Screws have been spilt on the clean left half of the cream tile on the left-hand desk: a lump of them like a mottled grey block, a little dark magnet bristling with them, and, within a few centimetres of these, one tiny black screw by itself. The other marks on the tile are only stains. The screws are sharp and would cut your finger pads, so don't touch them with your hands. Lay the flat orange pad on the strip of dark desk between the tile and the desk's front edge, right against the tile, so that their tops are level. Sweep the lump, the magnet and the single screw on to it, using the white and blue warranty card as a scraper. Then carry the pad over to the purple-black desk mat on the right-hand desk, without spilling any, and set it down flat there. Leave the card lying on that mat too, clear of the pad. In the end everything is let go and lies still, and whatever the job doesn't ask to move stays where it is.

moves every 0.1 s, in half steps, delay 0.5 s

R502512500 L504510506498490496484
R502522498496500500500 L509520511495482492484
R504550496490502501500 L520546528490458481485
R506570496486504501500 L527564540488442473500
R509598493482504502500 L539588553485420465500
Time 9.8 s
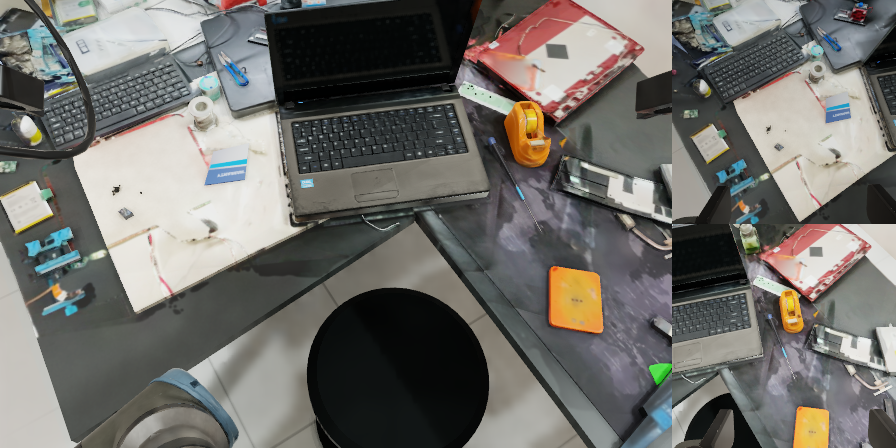C561 R584613341502587550600501496088 L414619345504588547600497497088

R509608493482504502500 L541598557483412463500
R511616491480504502500 L545604562481404461500
R509616493480506502500 L545604562481404461500
R511616493480506502500 L545604562483402465500
R509616493480506502500 L545606562481400469500
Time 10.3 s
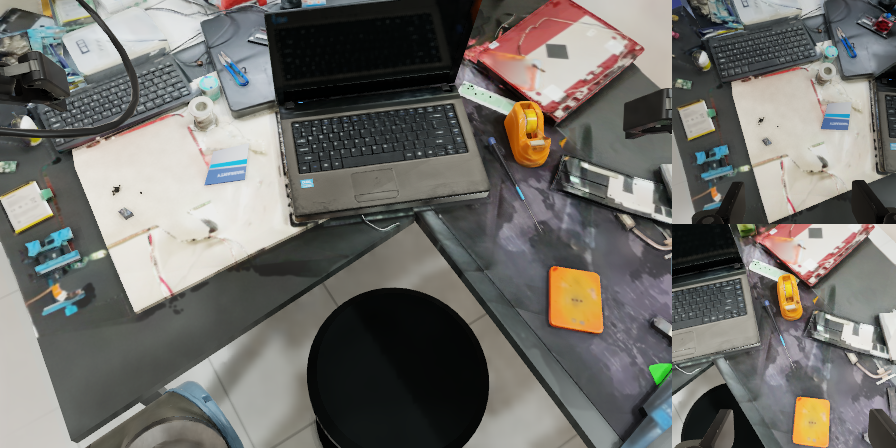C561 R585625340502590543600501494088 L419629351502591542593483532072

R511616491480504504500 L545604562482400473500
R509614491480504504500 L545604562482400473500
R511614491480504502500 L545602562484398477500
R509614491480506502500 L546602564484398479500
R511616491480506502500 L546602564483398483500
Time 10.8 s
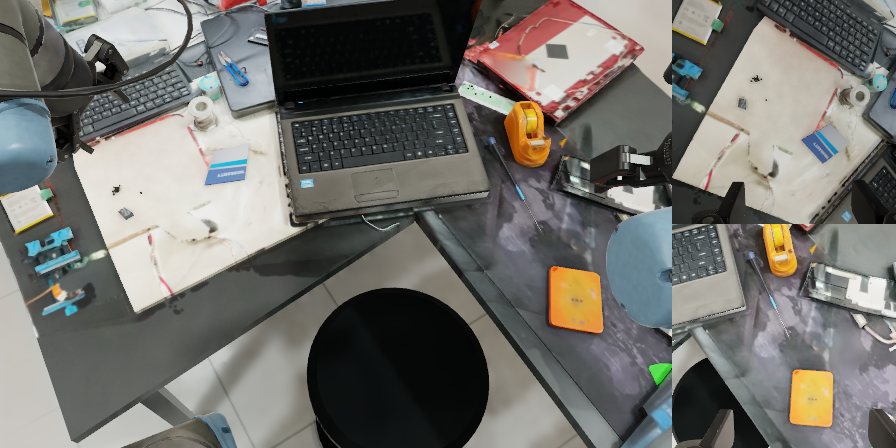C561 R587652338502596528599501490088 L429653366502595530536471589072

R509616491480506504500 L544602565483398485500
R511612491480504502500 L543602563483396487500
R511608491482504502500 L543602563485398489500
R515598489486502501500 L541600557487406493500
R517592489492502501500 L536600551488416495500
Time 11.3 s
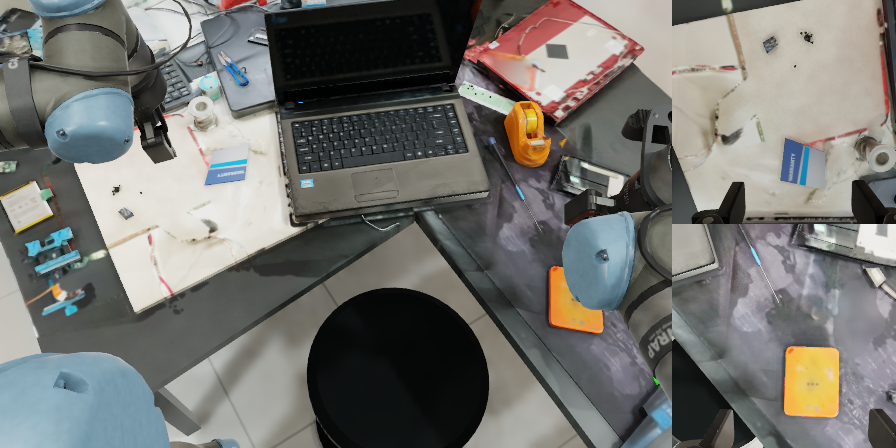C561 R590678336501599513599501486088 L440677380500599517455485588072

R519574488 L527588538490434497500
R517564489 L521578530492446499500
R513542491 L513554517494466501500
R509530493 L509538511496478500500
R506512498 L502516506498492500500
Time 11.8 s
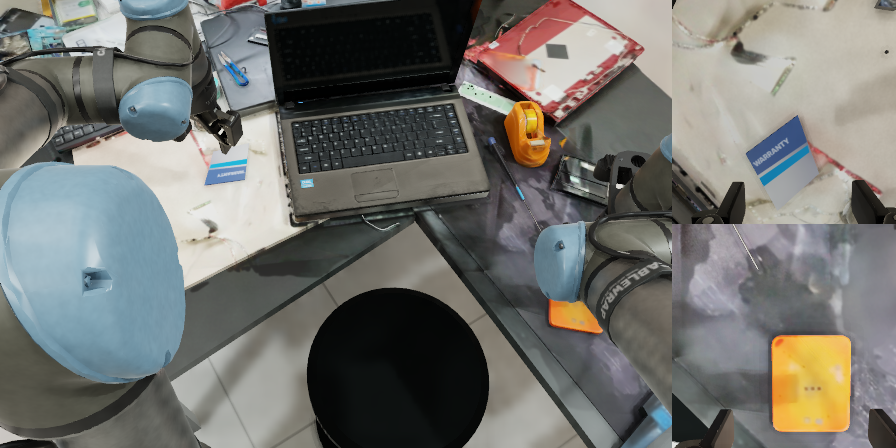C561 R593702334500600501599500483088 L449700393500600505405498532072

R504506498 L500506504
R500500500
hold
hold
R500508500 L500508500
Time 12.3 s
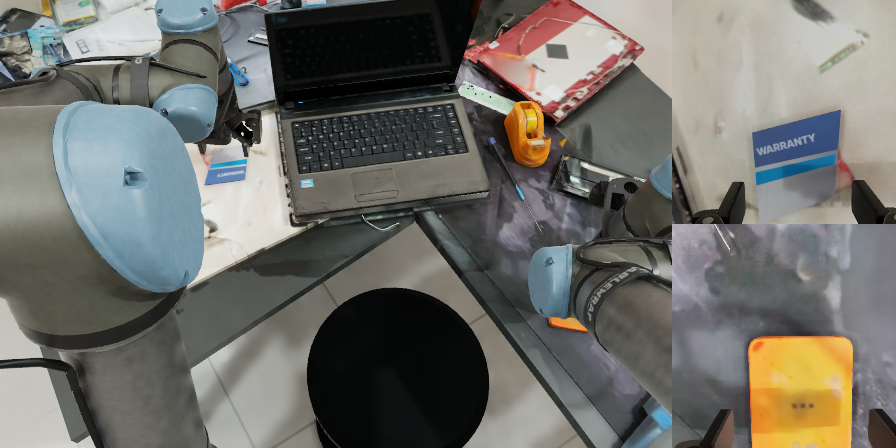C561 R595711333500600500598500483088 L452712397500600500400500505072

R500516498 L500514500
R500530498 L500528500
R500538498 L500536500
R500540498 L500536500
R500534498 L500528500
R500522498 L500518498
R500514500 L500512498
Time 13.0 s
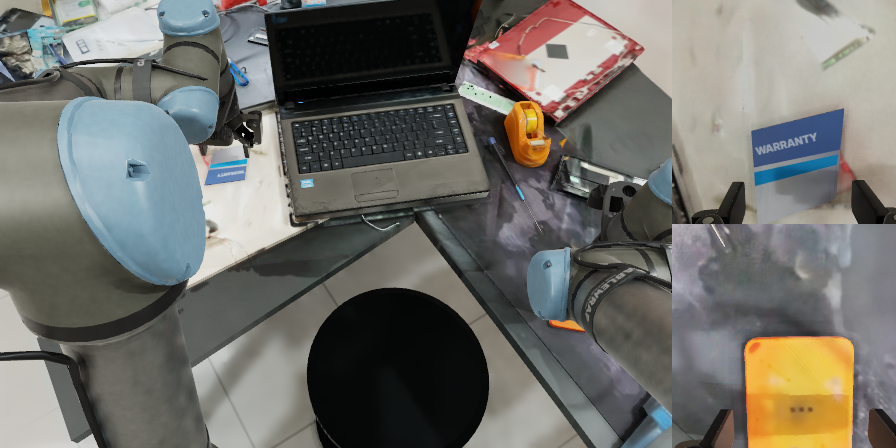C561 R595714332500600501598500483088 L452714398500600500400500505072

R500506500 L500506498
L500504498
hold
hold
hold
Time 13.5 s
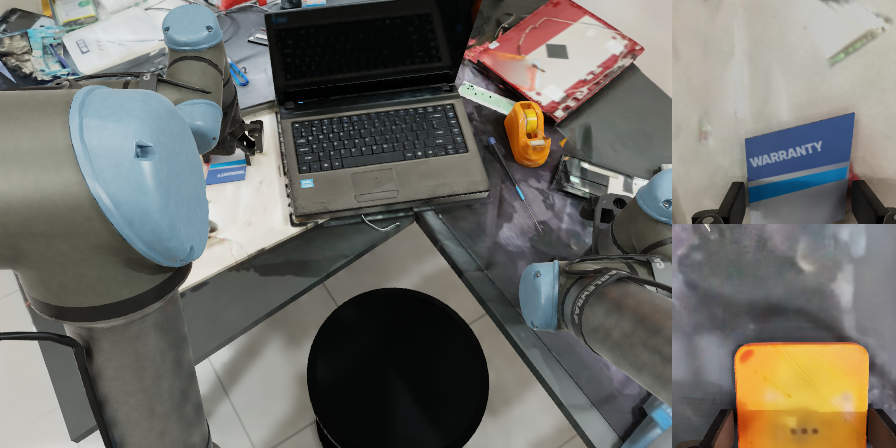C561 R595720332500600500598500483088 L452719398500600500400500505072

hold
L500502500
L500504500
L500504500
L500504500
L500504500
L500506500
L500500500
hold
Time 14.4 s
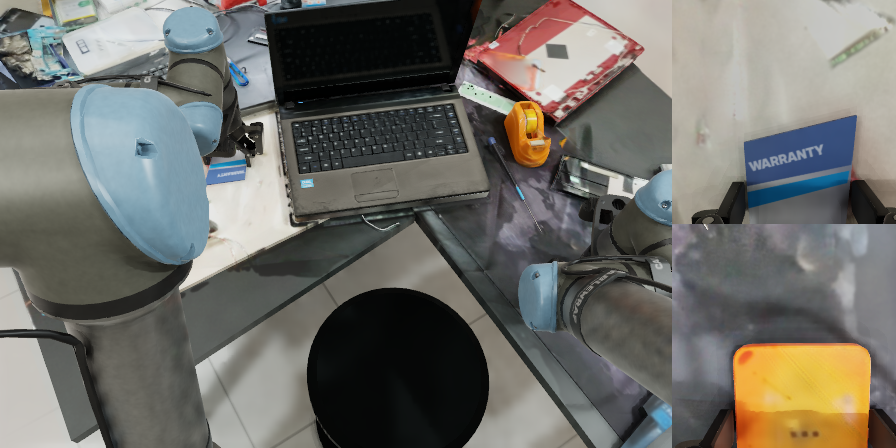C561 R595721332500600500598500483088 L452720397500600500400500505072

L500498498
hold
hold
L500496502
L500496502
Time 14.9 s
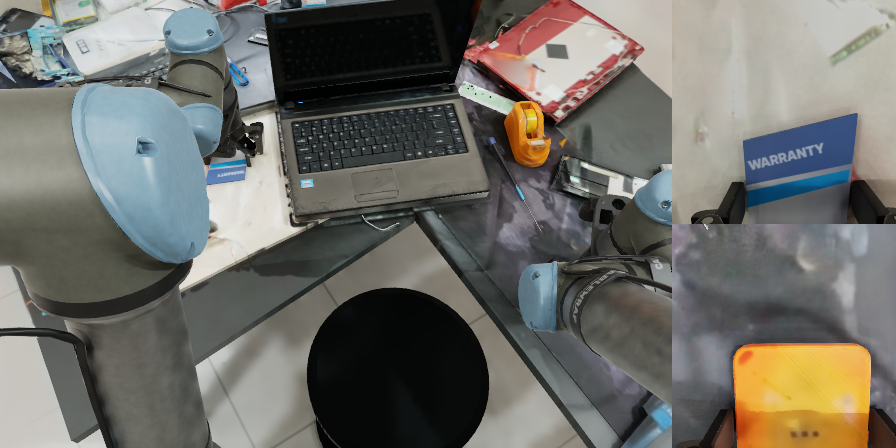C561 R595721332500600500598500483088 L452720398500600500400500505072

L500496502
hold
hold
hold
hold
R500500500500500500460 L500498500500500500460
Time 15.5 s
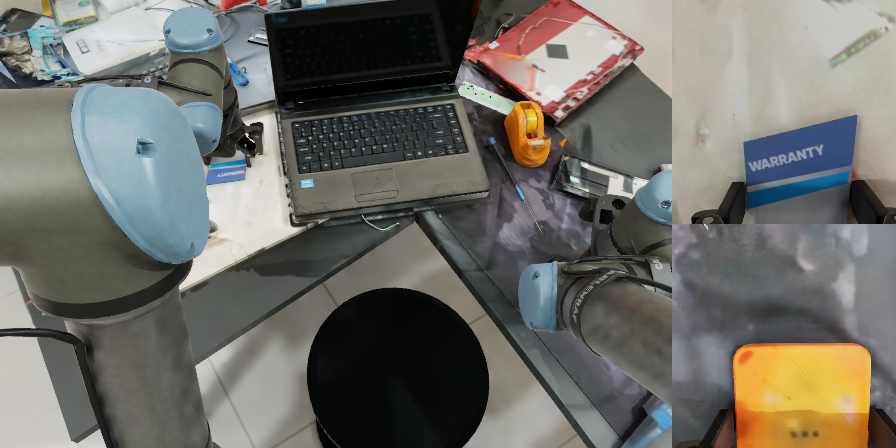C561 R595721332500600500598500483088 L452720398500600500400500505072

R500500500500500500460 L500498500500500500460
R500500500500500500460 L500498500500500500460
R500496498498500500460 L500500500500500500460
R500498500500500500460 L500500500500500500460
R500496500500500500460 L500500500500500500460
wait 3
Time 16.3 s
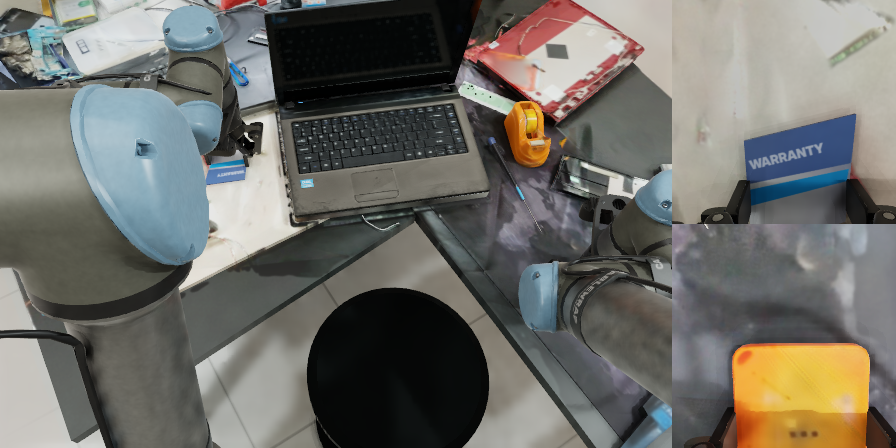C561 R595721332500600500598500483081 L452720398500600500400500505065

R500492500 L500494500
R500486500 L500488500
R490474501 L500470500
R482464502 L500458500
R456456500 L498440498504494502490
R438456497500496500490 L496432494504488502490
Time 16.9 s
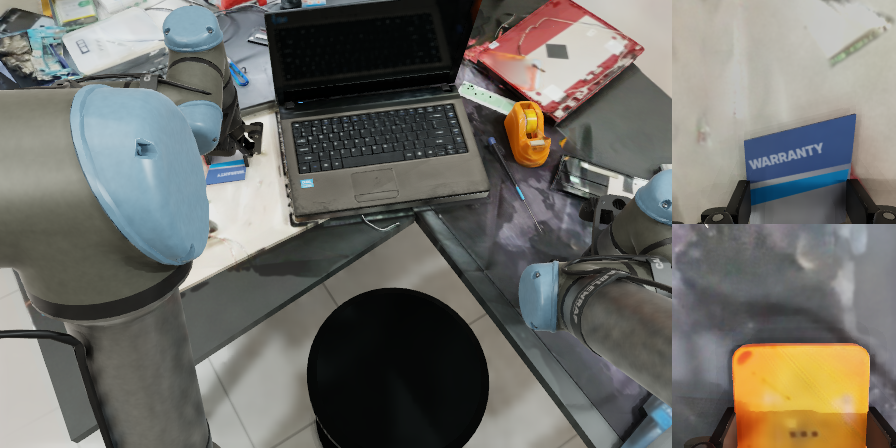C561 R595720332500600500598500483081 L452720398500600500400500505065

R403468494500490500490 L491422487508476505490
R385480490500486500490 L486418481510468505490
R364492487500482502490 L482414477515458509490
R360496488500480502490 L480412478515454509490
R356502486500478500490 L480414476515452509490
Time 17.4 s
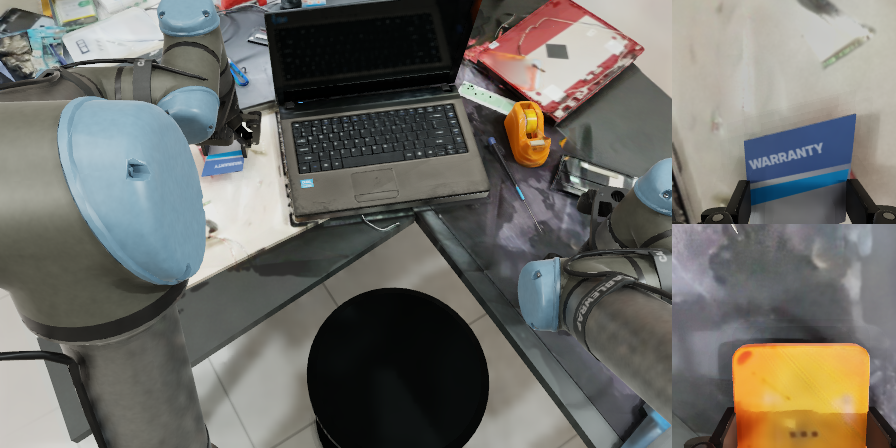C561 R589712332500600500599500483081 L452709397499600502400499502065

R356502486500478500490 L480412476515452509490
R356502488500478500490 L482412473517452509490
R358502488500478500490 L482412473517452511490
R355500490500478500490 L482420475515458509490
R356500488500478500490 L484430479511462507490
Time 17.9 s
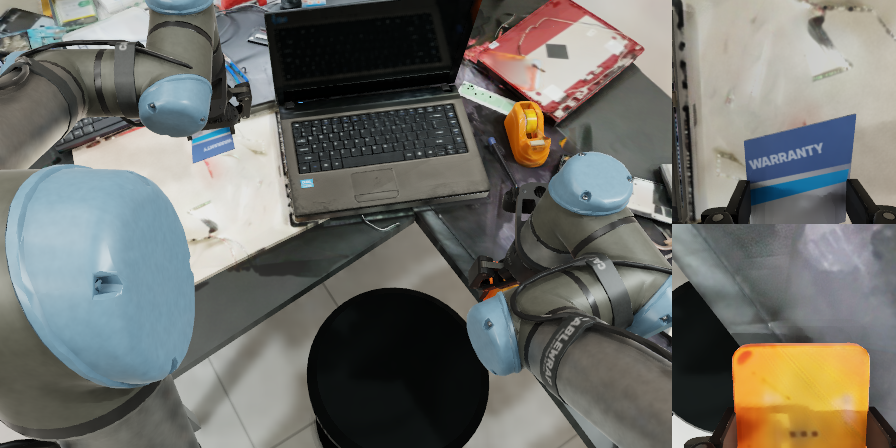C561 R559710329500600500600500497081 L448689393491599510405494470065

R357500490500478500490 L489450487508472503490
R356502488500476500490 L493466491506480503490
R354502488500476500490 L496486496504492502490
R354502488500478500490 L498494498
R356500488500478500490
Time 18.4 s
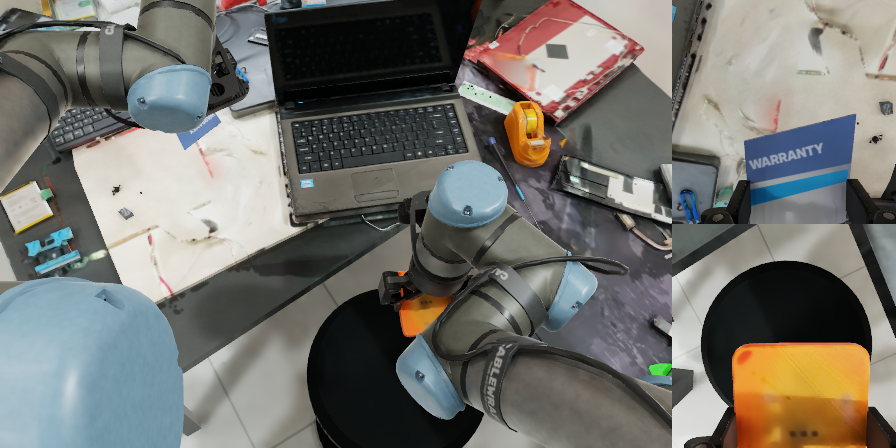C561 R527710326500600500599500515081 L444670388479596517421494438065

R356502488500478500490
R356502488500478500490
R356502488500478500490
R363506490500480500490
R369510491498480500490
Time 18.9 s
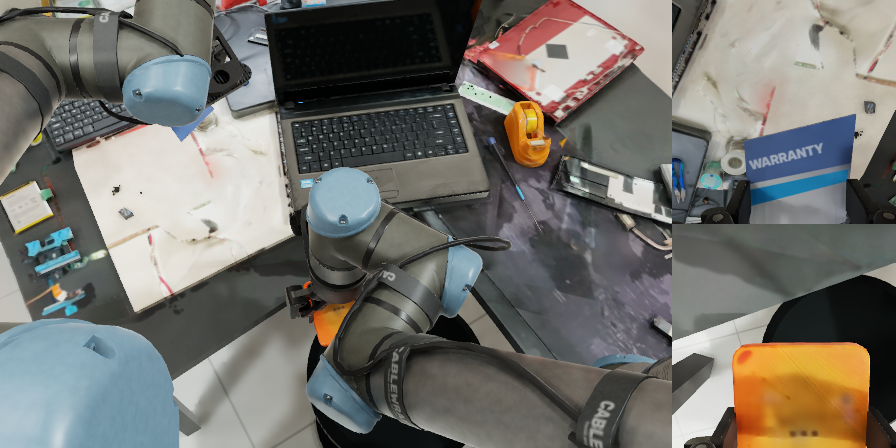C561 R494710324500600500595500532081 L443666387476595518427495432065

R387522493498486500490
R401528494500490500490
R431538496
R448540500
R474536502
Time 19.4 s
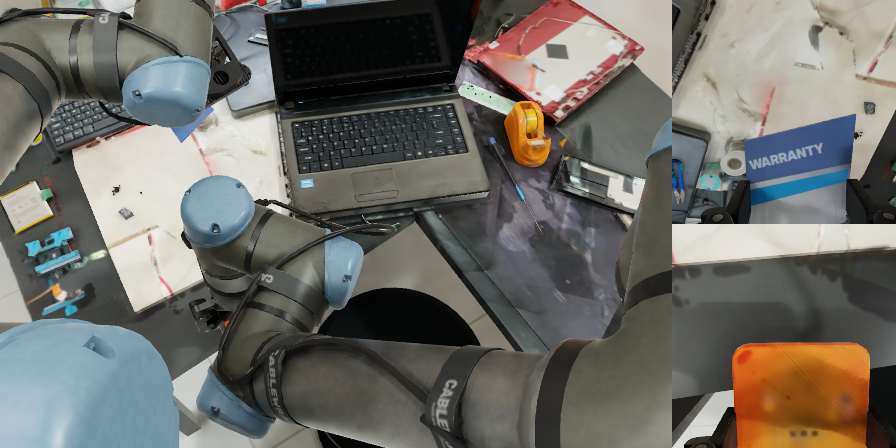C561 R462711321500600500588500547081 L443666386476595518427495432065

R486528501
R496518500
R500512500
R500506500
hold
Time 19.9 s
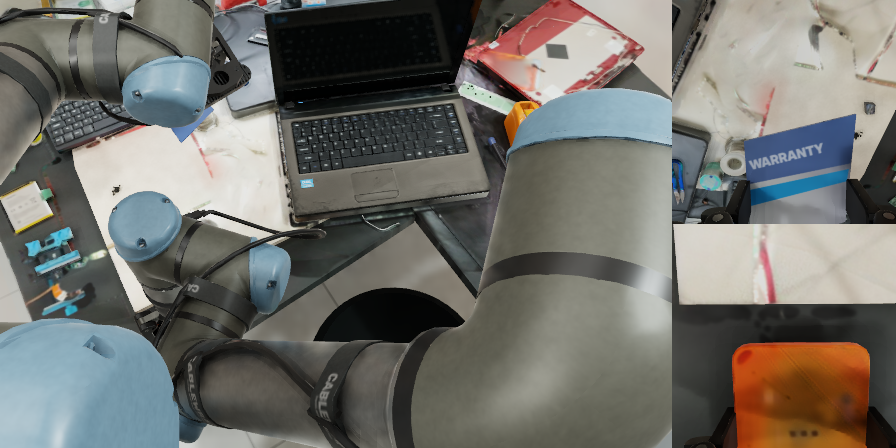C561 R446719321500600500586500551081 L443666386476595518427495432065

hold
hold
hold
R498502502
hold
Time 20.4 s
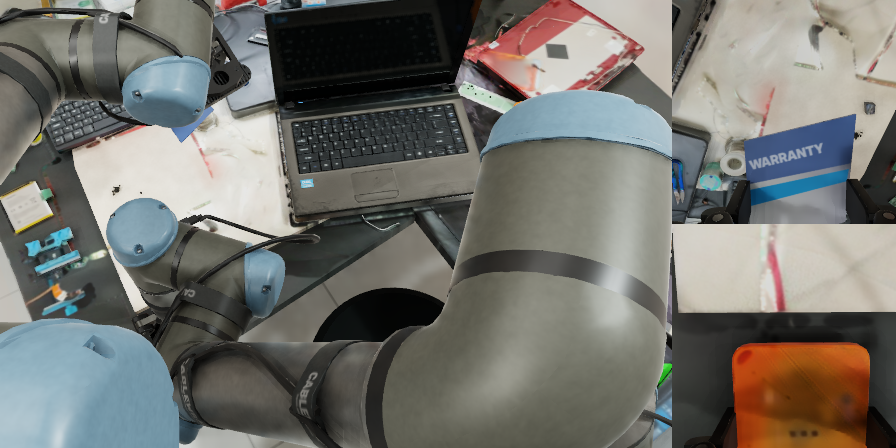C561 R446721321500600500586500551081 L443666386476595518427495432065

R496500504
R496500504500502500490
R494500504
R496502504
R498500504
R498502504
R496500504
R496502504
R496502504
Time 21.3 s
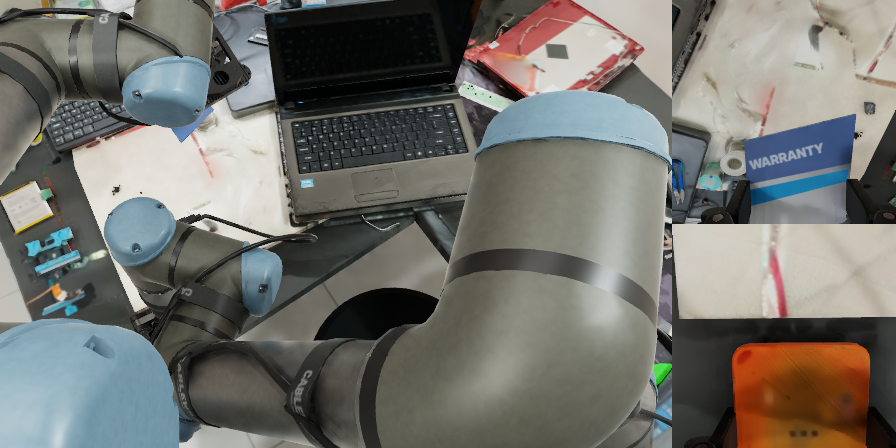C561 R445721321500600500586500551081 L443666386476595518427495432065

R496502504
R494500504
R498500504
R498502504
R498504504
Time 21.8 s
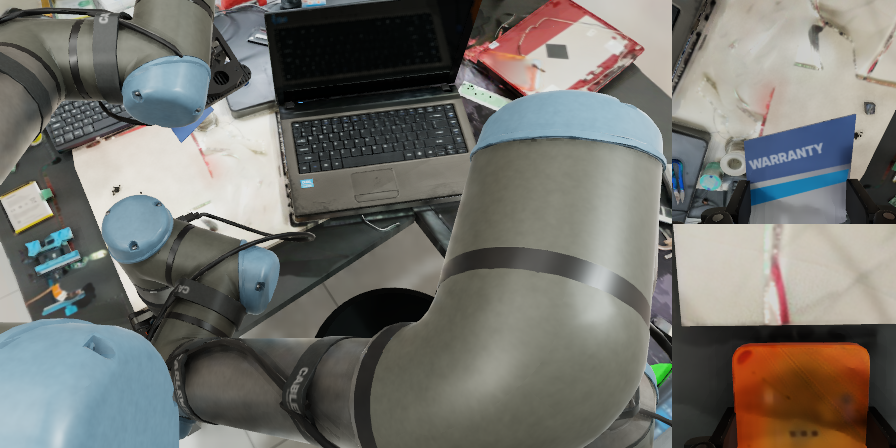C561 R444722322500600500586500551081 L443666386476595518427495432065

R498504502
R500504502
R500504502
R500506502
R500508500
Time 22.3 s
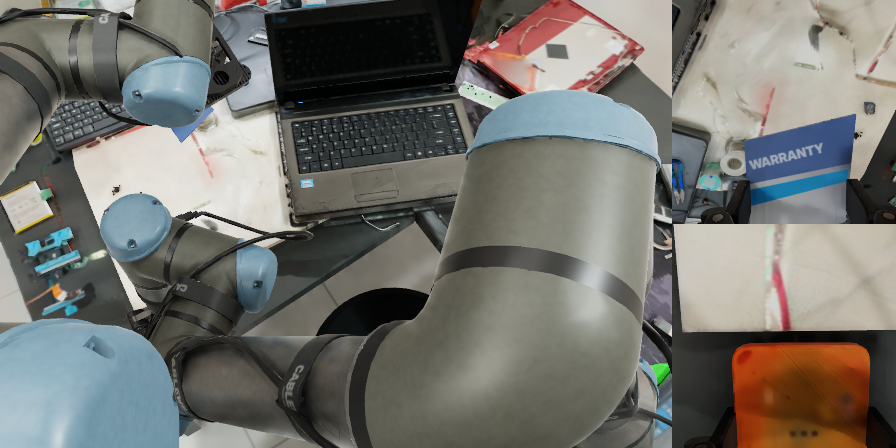C561 R443722323500600500586500551081 L443666386476595518427495432065

R500508500
R502506500
R502506500
R502506500
R500500500
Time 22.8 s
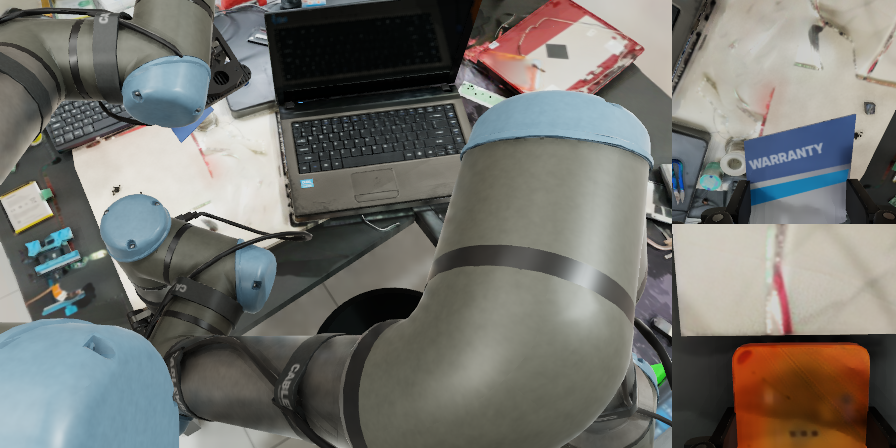C561 R443723323500600500586500551081 L443666386476595518427495432065

hold
R500498500
hold
R500496500
hold
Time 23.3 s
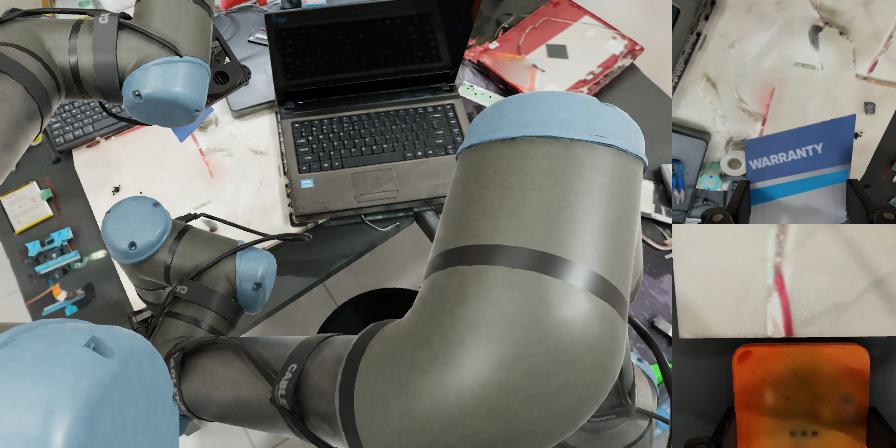C561 R443724323500600500586500551081 L443666386476595518427495432065

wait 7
R498500502
hold
R496500504
R497502506
R497502506
R497502506
R498502502
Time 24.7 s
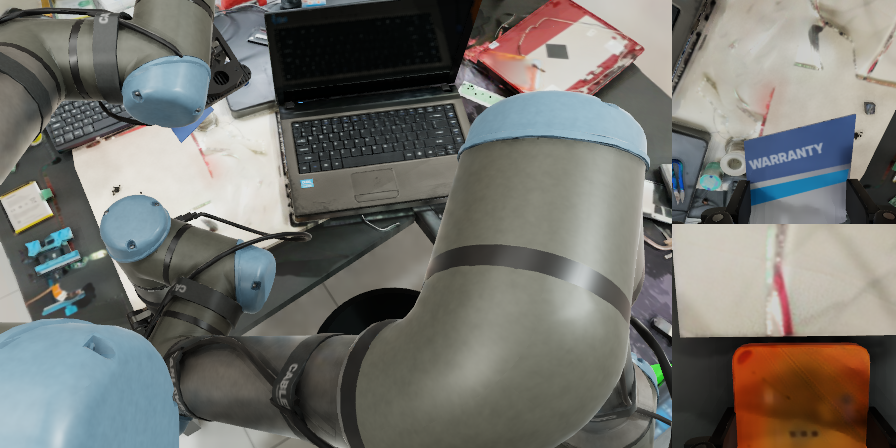C561 R443723323500600500586500551081 L443666386476595518427495432065

R498502502
hold
hold
hold
hold
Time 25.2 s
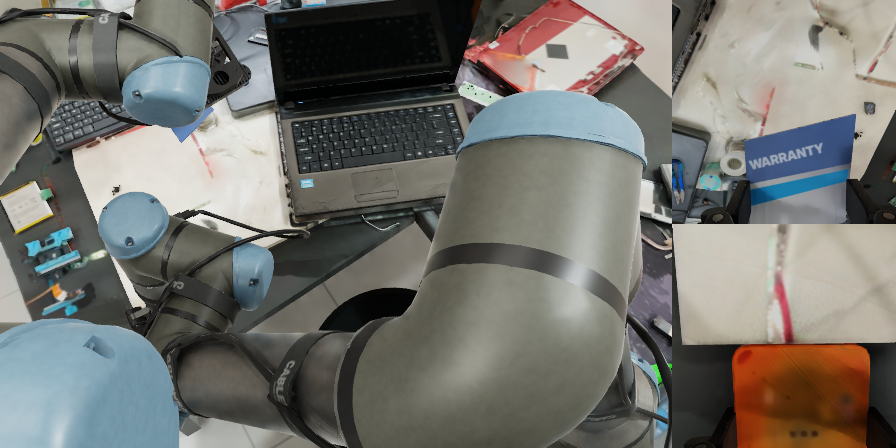C561 R442723324500600500586500551081 L443666386476595518427495432065

R498500502500500502514
R498500502500500502507
R498498502500500502507
R500496502500500500506
R502484502
R500472502
R512458501 L492506501
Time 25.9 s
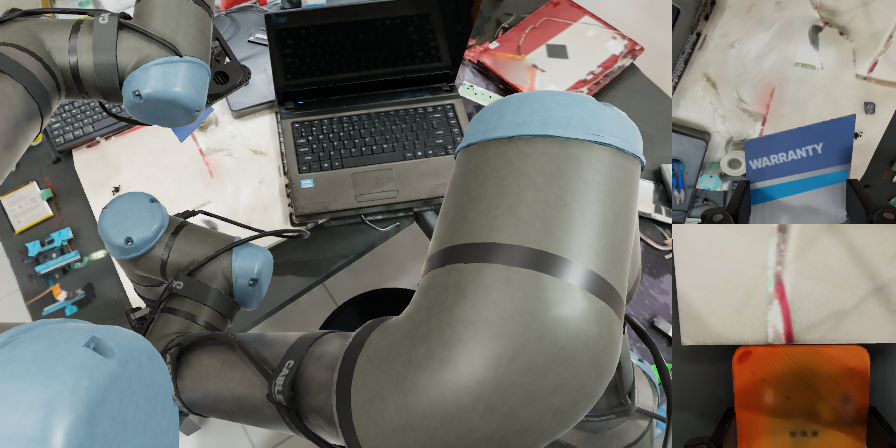C561 R442723324500600500586500551082 L443666386476595518427495432065

R524450500 L484512501
R558450499 L460532503
R582454497 L444546505
R612462497 L418566505
R622464498 L408574506
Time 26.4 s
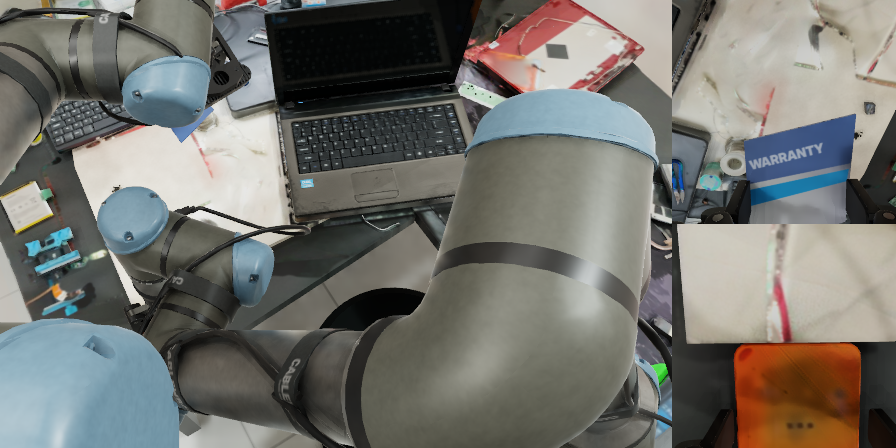C561 R443719324500600500586500551087 L442666386476595518427495432065

R632468499 L398580505
R632468497 L400580506
R620472496 L402580506
R606476497 L406580506
R574484500 L416576505
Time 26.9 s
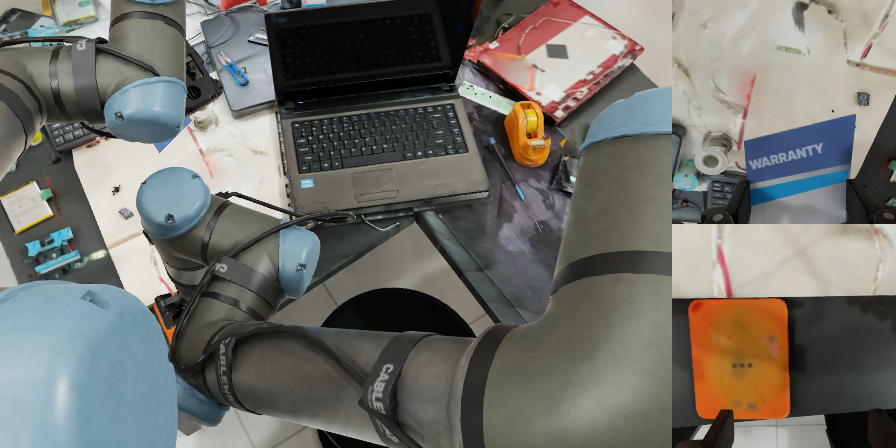C561 R462709324500600500586500551087 L428677387476595518427495432065

R552488500 L426572504
R522494498 L444564503
R510498499 L456556502
L472540500
L482528502
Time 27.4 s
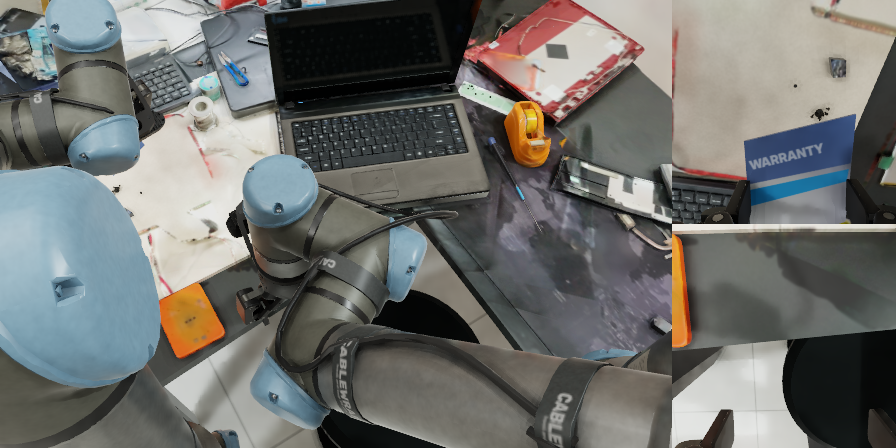C561 R488703323499600500586500550087 L406694389476595518427495432065

L492512501
L498506500
hold
hold
hold
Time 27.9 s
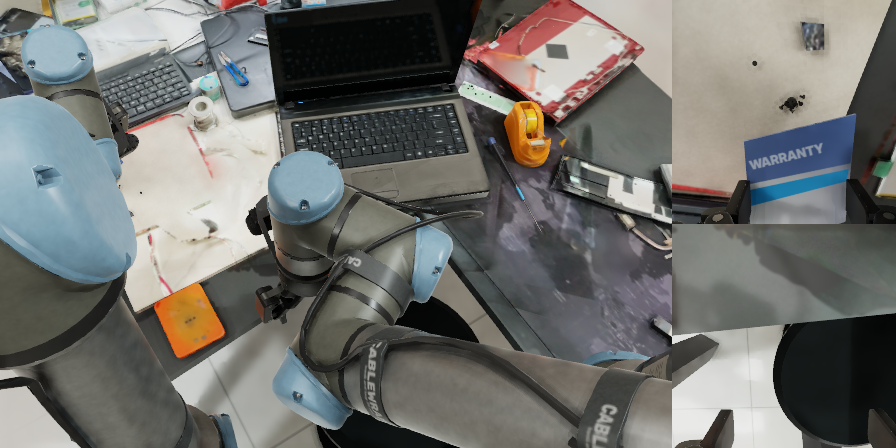C561 R490702323499600500586500550087 L397705390476595518427495432065

L494506504500500502490
L487512509502500506490
L477524516505500508490
L476532520507500509490
L483538513504500506490
L489534507
L496526502
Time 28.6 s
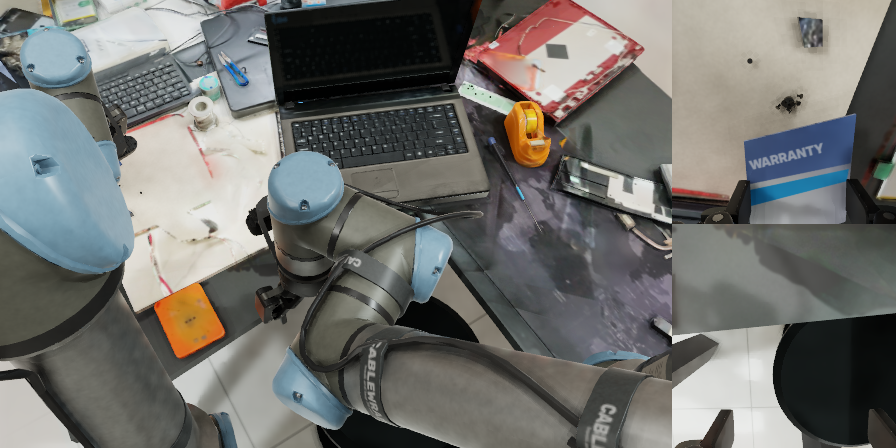C561 R490702323499600500586500551087 L395707390475595518427494432065

L498520500
L500512500
L500508500
hold
hold
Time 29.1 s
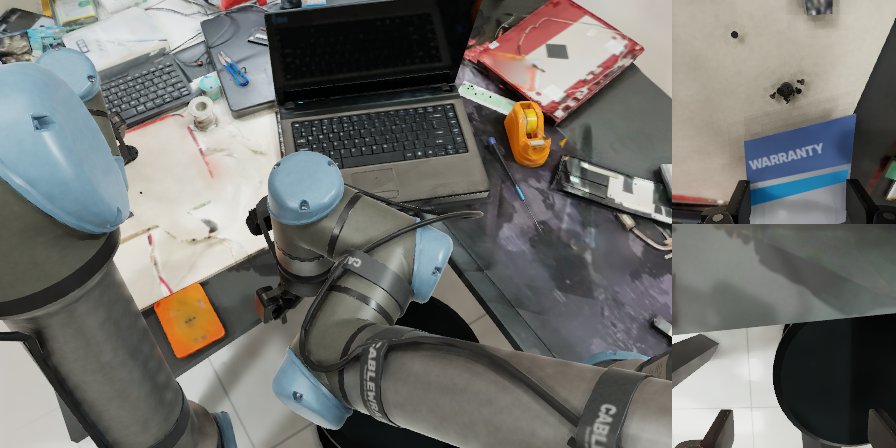C561 R490702323499600500586500551087 L392714393471593522427494431065

hold
hold
L500502500
hold
hold
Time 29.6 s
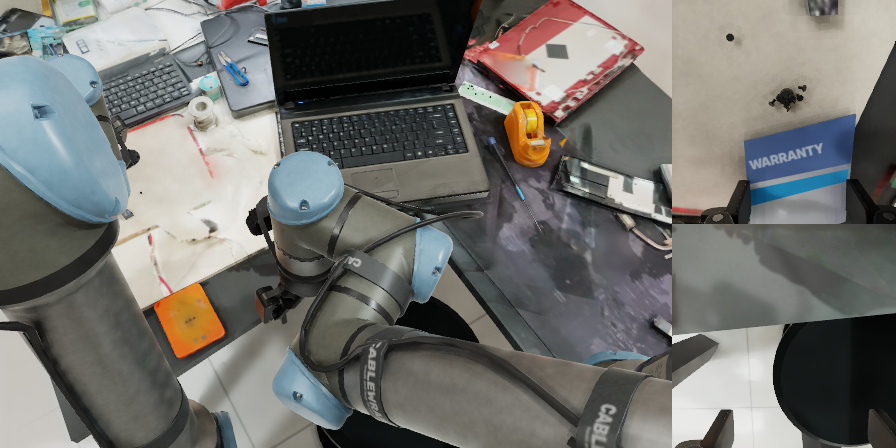C561 R490702323499600500586500551087 L392715393471593521427494431065

hold
hold
hold
L500504500
L500506500
L500504500
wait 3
L504500498
L506500496
L513498491500500502490
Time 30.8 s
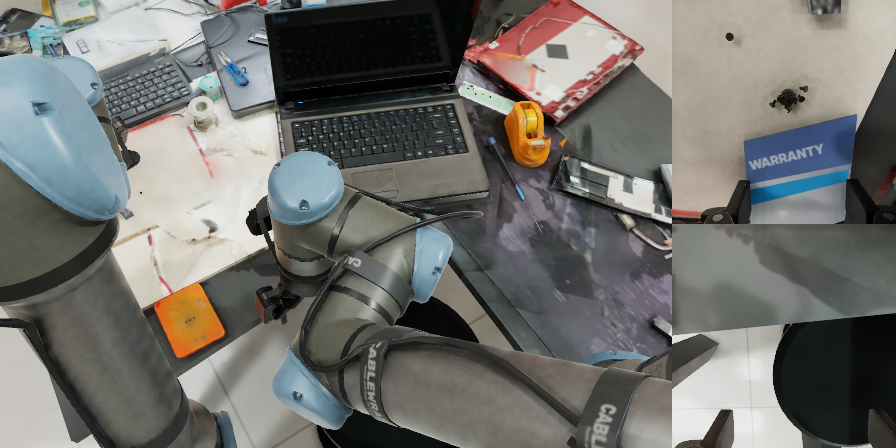C561 R490702323499600500586500551087 L392716393471593522427494431065

L519496488
L525496486
L525496486
L525496484
L525496484
L523496484
L525498486
L525498486
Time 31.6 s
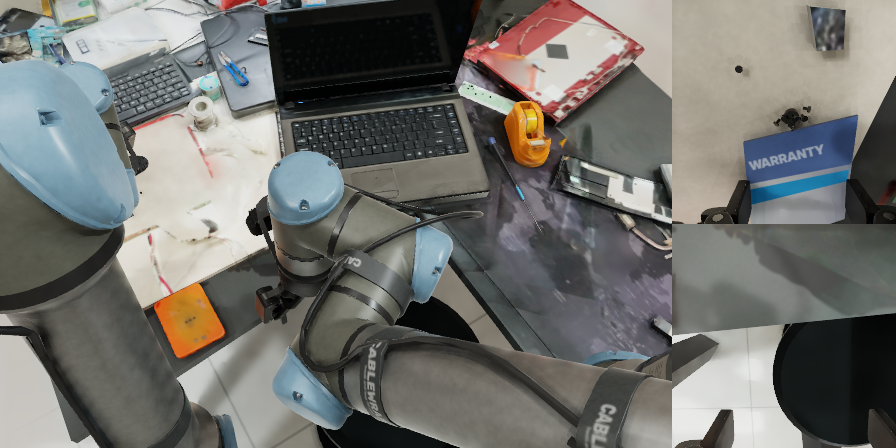C561 R490702323499600500586500551087 L396716390471593521428493431065

L525498486
L523496488500506500490
L523496490500512500490
L526496496500524500490
L526498498500532500490
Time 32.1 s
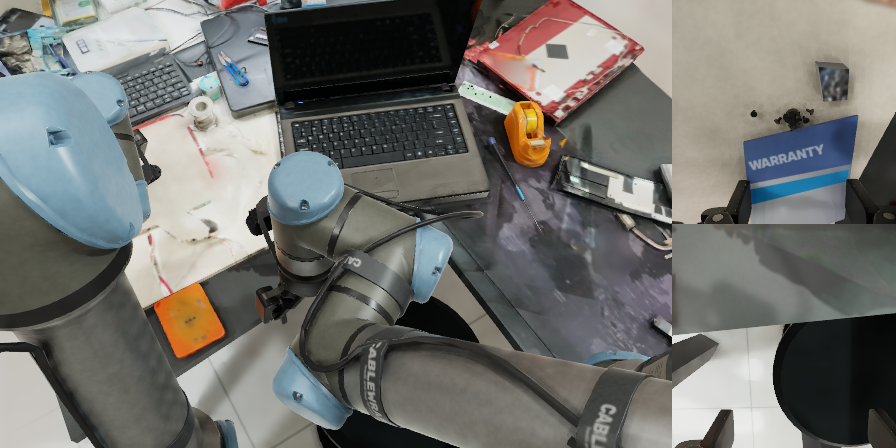C561 R490702323499600500586500551087 L402717386471593521428493431065

L526498500500538500490
L524498498502540500490
L522496494502538500490
L521496492502536500490
L519496486500524502490
